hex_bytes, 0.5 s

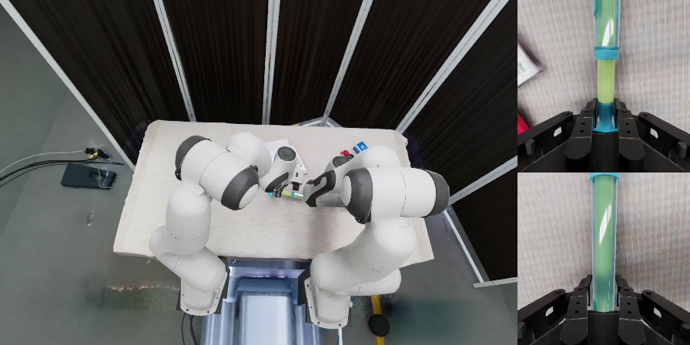R 310 1158 485, 0 100 0, -20 0 -98, 25. L 113 1160 524, -1 100 0, -19 0 -98, 19. Camera 1195, 2 88 47, 100 -2 0

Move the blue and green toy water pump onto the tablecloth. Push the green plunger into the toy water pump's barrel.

1B59167D2800800800FFF1AC9127C7800800800FFF
